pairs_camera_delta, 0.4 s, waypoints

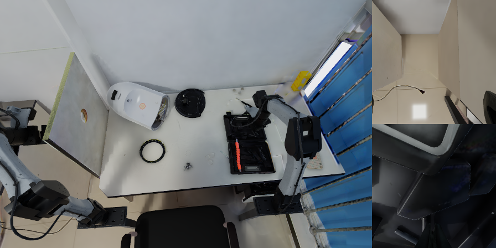R 374 30 1049, 2 53 85, 92 -35 19, 4. L -565 44 744, -1 4 100, 100 -7 1, 98. Camera 956, -1 -51 -86

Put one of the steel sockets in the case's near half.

R: position x=-9 y=-28 z=-52 rotation rx=+0.2 ry=-1.6 rz=-2.5 grip=+13 | L: position x=+0 y=+0 z=+0
